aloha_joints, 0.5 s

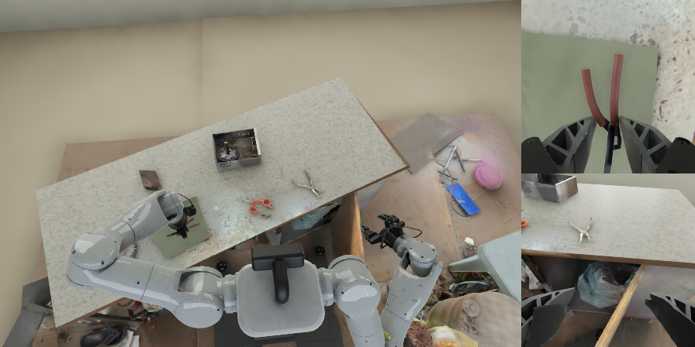R joints -132 -75 151 -123 10 28 71, 255 -407 117, 75 30 -59, 39 -92 3, 79. L joints 122 29 -91 -115 -53 39 -34, 305 342 61, -1 -1 -100, -91 -41 1, 23. Camera -97 45 1282, 46 -3 -89, -8 -100 -1
[2.126, 0.513, -1.595, -2.013, -0.932, 0.675, -0.594, 0.30, -2.295, -1.310, 2.630, -2.151, 0.171, 0.483, 1.232, 1.00]

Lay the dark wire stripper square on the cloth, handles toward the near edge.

[2.092, 0.703, -1.482, -2.021, -0.272, -0.090, -0.717, 0.00, -2.295, -1.310, 2.630, -2.151, 0.171, 0.483, 1.232, 1.00]
